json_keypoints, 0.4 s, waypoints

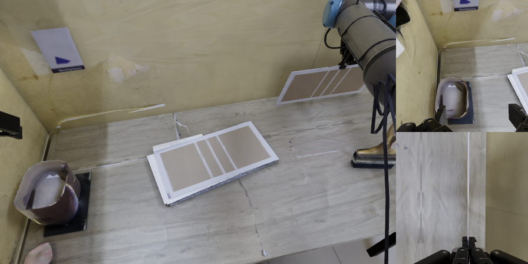R 694 -665 218, 17 0 -98, 98 0 17, 4. L 379 327 429, 48 -3 -87, -4 -100 1, 88. Camera 3 6 787, 65 -11 -75, -20 -98 -3
{"right": {"points": [673.5, -665.2, 336.5, 682.7, -664.9, 216.3, 705.9, -664.9, 220.4]}, "left": {"points": [321.3, 330.4, 534.3, 377.2, 273.1, 430.0, 381.7, 380.6, 428.8]}}

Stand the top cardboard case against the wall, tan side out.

{"right": {"points": [677.1, -666.8, 324.0, 687.5, -666.2, 204.1, 707.2, -666.2, 207.5]}}
